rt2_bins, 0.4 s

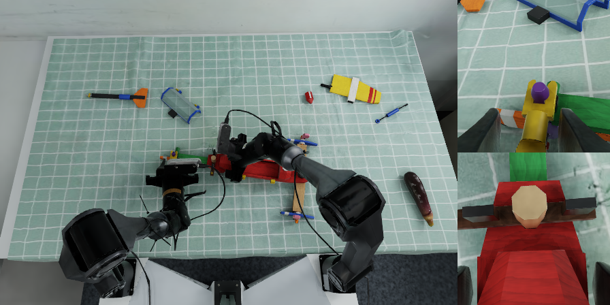R 308 -1 44, 9 48 -87, 98 -18 0, 74. L 305 162 60, 85 15 -51, 7 -98 -17, 35. Camera 6 0 928, 36 -1 -93, -2 -100 0

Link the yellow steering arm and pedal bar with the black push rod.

0 128 118 144 129 126 124 93 119 127 134 128 128 127 170
